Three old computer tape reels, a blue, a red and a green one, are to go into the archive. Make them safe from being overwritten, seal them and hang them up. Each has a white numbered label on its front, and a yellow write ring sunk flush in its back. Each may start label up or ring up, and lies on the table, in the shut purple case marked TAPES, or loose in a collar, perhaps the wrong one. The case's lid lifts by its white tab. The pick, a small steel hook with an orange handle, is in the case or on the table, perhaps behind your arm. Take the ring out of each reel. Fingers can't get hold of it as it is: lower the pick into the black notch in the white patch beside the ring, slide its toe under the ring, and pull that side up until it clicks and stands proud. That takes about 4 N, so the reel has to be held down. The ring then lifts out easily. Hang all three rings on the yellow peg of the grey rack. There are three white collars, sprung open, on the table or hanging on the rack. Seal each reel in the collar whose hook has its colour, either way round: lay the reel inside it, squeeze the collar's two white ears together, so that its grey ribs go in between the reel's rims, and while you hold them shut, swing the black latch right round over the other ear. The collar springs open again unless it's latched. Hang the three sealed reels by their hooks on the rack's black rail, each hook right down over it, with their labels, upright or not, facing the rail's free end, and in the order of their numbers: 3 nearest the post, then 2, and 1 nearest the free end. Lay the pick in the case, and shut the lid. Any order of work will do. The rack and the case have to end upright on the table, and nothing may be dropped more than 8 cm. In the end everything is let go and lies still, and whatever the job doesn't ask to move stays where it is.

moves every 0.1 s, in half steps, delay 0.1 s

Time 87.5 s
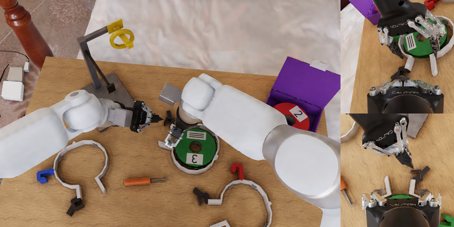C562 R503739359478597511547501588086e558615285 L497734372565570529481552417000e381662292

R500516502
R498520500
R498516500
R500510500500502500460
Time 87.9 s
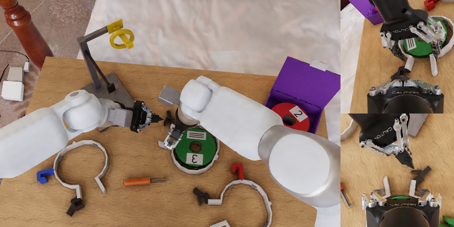C562 R502741360478597511548500588086e557616286 L497734372565570529481552417000e381662292

R500506500500502500460
R500504498498500500460
R501506496498500500460
R501506496500500498460
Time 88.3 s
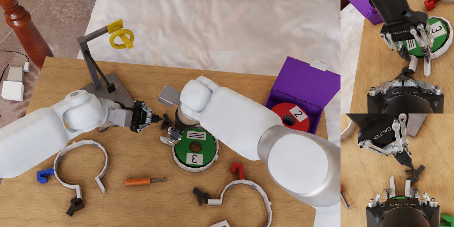C562 R502741360478597512548501588048e557617286 L497734372565570529481552417000e381662292

R501506496500500498464
R499504494498500500480
R499504496498500500481
R499504496498500500481
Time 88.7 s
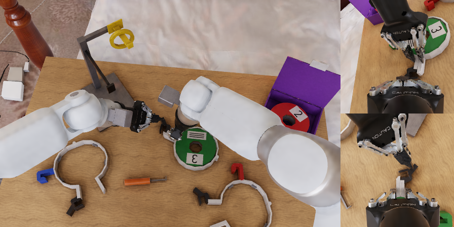C562 R503742360478597512548500588020e557617286 L497734372565570529481552417000e381662292

R499502496500500500481
R499502496
R499502496
hold
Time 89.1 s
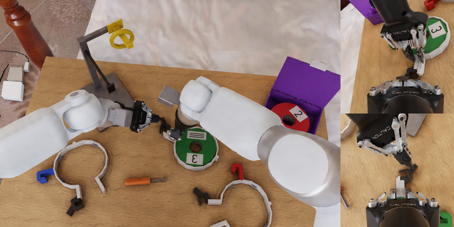C562 R502742360478597512548500588020e557617286 L497734372565570529481552417000e382663292

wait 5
L514518512
L527536525
L532542520
L527540515
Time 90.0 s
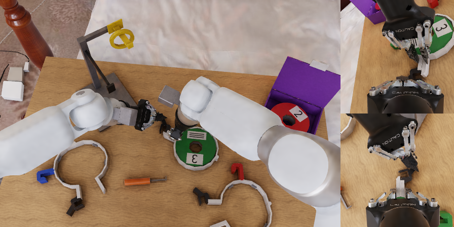C562 R502742360478597512548500588020e557617286 L499736375566569529481553417000e385664294

L503524507
L482514501
L465508500
L465508497
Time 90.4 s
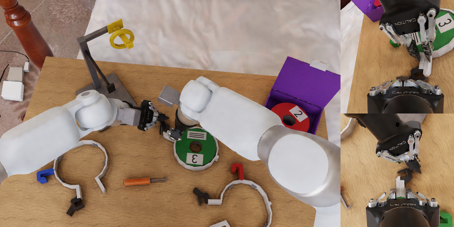C562 R502742360478597512548500588020e557617286 L500741377566569529482553417000e387666295

L468508490
L473506485
L474506481
L476506478
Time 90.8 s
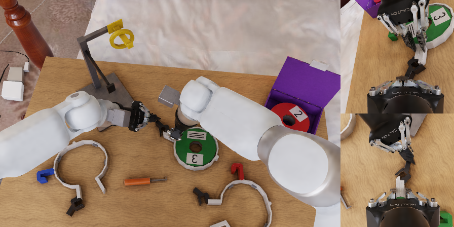C562 R502742360478597512548500588020e557617286 L494741376565570530482553417000e383665292

L481504473e476508480
L484504468e477510478
L490500467
L494500467
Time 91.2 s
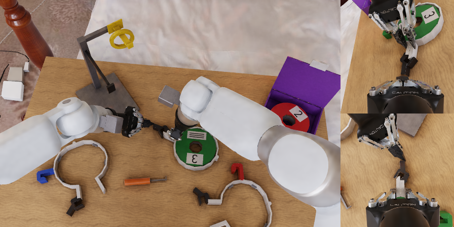C562 R502742360478597512548500588020e557617286 L489742371565570530482552417000e378665288

L496500468
L498500468
L502500479
L504500491
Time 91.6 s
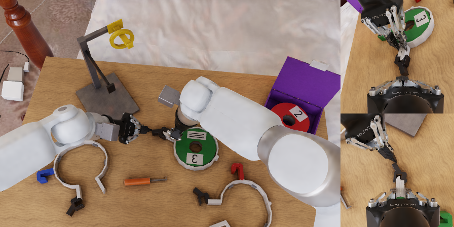C562 R502742360478597512548500588020e557617286 L487742366565570530482552417000e374665285

L491488498
L479474498
L466460492
L461450487
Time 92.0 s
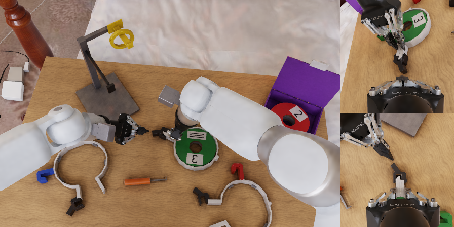C562 R502742360478597512548500588020e557617286 L484739365565570529481552416000e372664283

L477468488
L497486496
L505498495
L504498497
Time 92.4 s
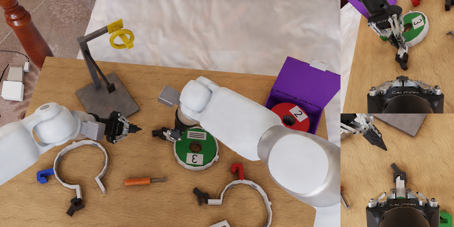C562 R502742360478597512548500588020e557617286 L480734364565570529482552417000e368661280

L504498497
L504498497
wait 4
R500502498498500500514
R500502498498500500507
R500502498500500500505
R503498504
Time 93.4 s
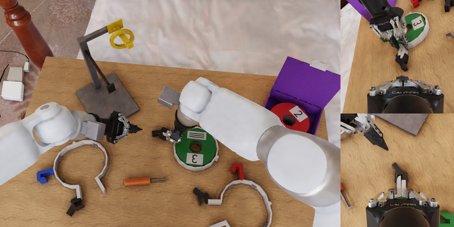C562 R502743359478597511548501588027e557617287 L480734364565570529481552417000e368661280

R501496504
R501494504
R499502504
R497508505
R496510503
R496508499500500500474
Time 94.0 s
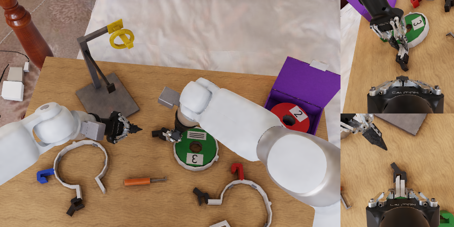C562 R502743360478597511548501588027e557618287 L480734364565570529481552417000e368661280

R498504500500500500474
R498502500500500500481
R498502500500500500481
R498502500500500500481
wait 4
R500476498 L468480490
R500448498 L433458480
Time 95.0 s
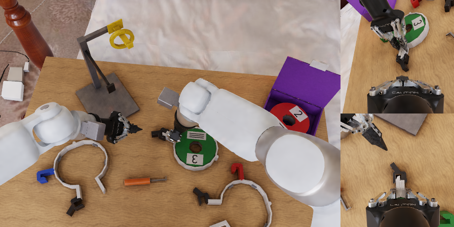C562 R502744360478597511548501588020e557617286 L480733363566570529481552417000e367660279

R496418503509490504490 L411444482
R496404509520480508490 L415442481
R484410503531468514490 L419444479
R471420499540462519490 L417444479
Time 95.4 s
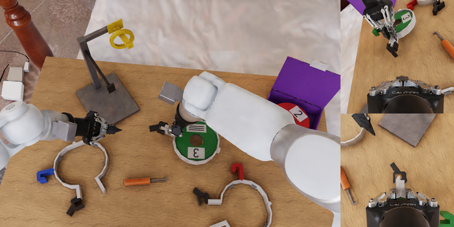C562 R501729360473595518539494592020e562609282 L464723358566570528481552416000e358654268

R460436491545462520490e583486456 L417444479
R453446489548464517490e578504461 L417444479
R441454487550466519490 L415444480
R434464486550468519490 L415444480
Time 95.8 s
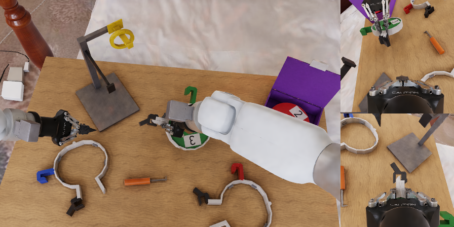C562 R494718361457582537519468593020e575606275 L449714354566570528481551416000e351649257

R437476490552474515490 L449466489
R439484491553478512490 L482488501
R435490490555478512490e509560517
R436496496557480510490e501576526
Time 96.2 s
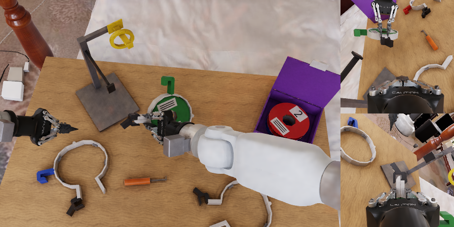C562 R479711361438554557505430571020e580612274 L439707351565570529481552417000e348645249

R437504502557486510490
R436506508558488507490
R444518517559492501490
R452522525560496497490
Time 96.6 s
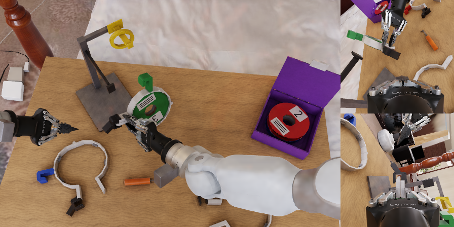C562 R466710361429523567503406535020e575629281 L439707351565570529481552417000e348645249

R451522544550498497490e452610523
R449520563540500496490e454608515
R454504582524504499490
R451492585510502500490
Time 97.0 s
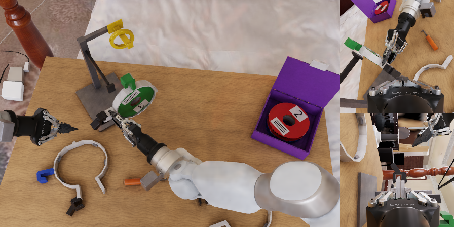C562 R455716369428502569500400504020e564649286 L439706351565570529481552417000e348645249

R453484584
R453484584e458548502
R453488572e463554497
R459486563
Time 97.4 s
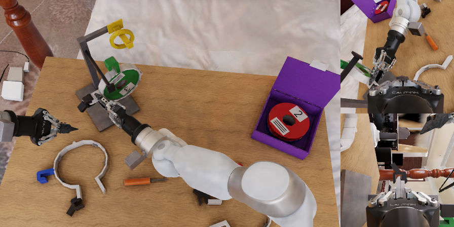C562 R444715384427501569500400502020e553657289 L439707351565570529481552417000e348645249

R476488535
R495488515
R505494507
R503494506
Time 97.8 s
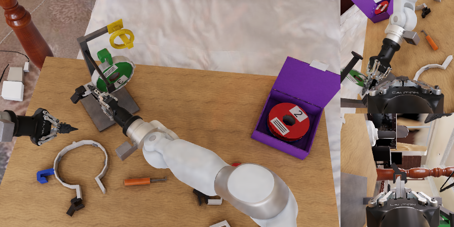C562 R439715389428500569501400501020e548661289 L439707351565570529481552417000e348645249

R503494506
R503492506
R503494504
R501494504
R501494504
R500496502
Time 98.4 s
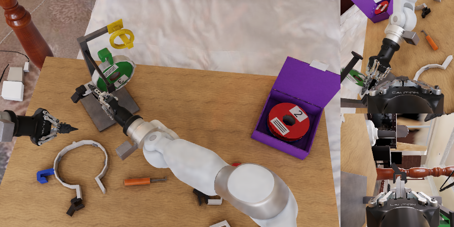C562 R439714390428500569501400501020e548661289 L439707351565570529481552417000e348645249

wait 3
R496500499
R489500496
R487500496500502500490
R485500495e504528491
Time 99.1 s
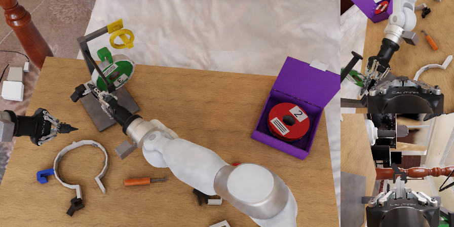C562 R439714390428500570500400501020e547661289 L439707351565570529481552417000e348645249

R484502491502502502490e506536489
R493506493
R490508492
R486502490
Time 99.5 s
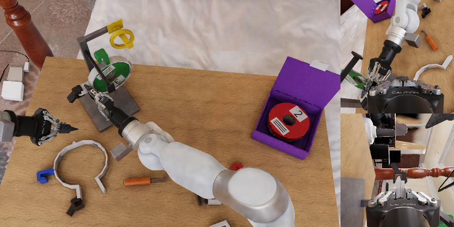C562 R437714389429499571501400499020e548665287 L439707351565570529481552417000e348645249

R486502490e505522493
R486504488e506526491
R490506492
R490506492
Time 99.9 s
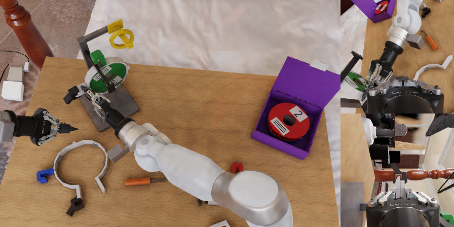C562 R434714388429499571501400499020e548668286 L439707351565570529481552417000e348645249

R488506490
R483508487e500524492
R486508488e502528489
R495514493
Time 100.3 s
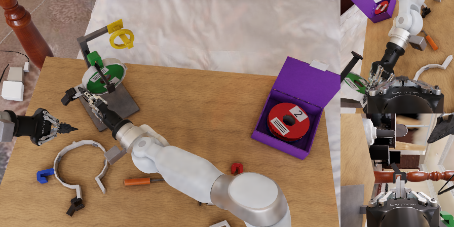C562 R432714387429499570501400499020e548670286 L439707351565570529481552417000e348645249

R500518498
R498514498
R495514495
R495518493e500526488
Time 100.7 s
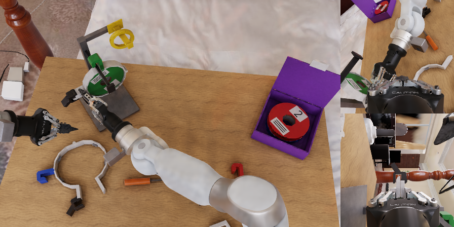C562 R432716387430499571501400499020e547673285 L439707351565570529481552417000e348645249

R497516494e502528487
R500514498
R500510500
R500508498
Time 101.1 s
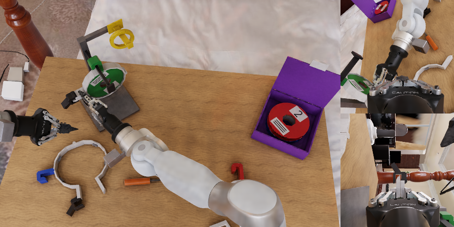C562 R432718386429499571501400499020e547676283 L439707351565570529481552417000e348645249

R499506496
R499504496
R497504496
R500504498
R500504498
hold
